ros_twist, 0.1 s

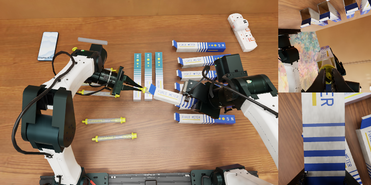R 249 -166 149, 11 33 -94, 95 -33 0, 32. L 319 31 142, -22 -92 -33, 92 -31 24, 7. Camera 68 26 801, 34 0 -94, -3 -100 -1

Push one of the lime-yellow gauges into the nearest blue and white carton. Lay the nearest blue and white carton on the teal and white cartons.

right_twist: {linear: {x: -0.001, y: 0.004, z: 0.001}, angular: {x: 0.02, y: 0.00, z: 0.00}}
right_gripper: {position: 0.030}
left_twist: {linear: {x: -0.009, y: -0.019, z: 0.001}, angular: {x: -0.01, y: 0.09, z: -0.02}}
left_gripper: {position: 0.004}
